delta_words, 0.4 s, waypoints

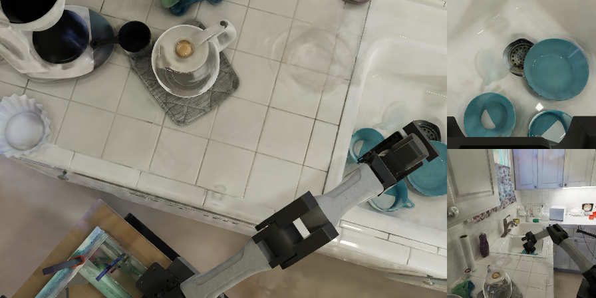R 386 1328 205, 46 83 32, 57 -1 -82, 44. Camera 1252, 0 98 18, 100 0 0

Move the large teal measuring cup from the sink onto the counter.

R right 5 down 31 near 13 tipnear 4 cw 8 tipleft 1 open 1
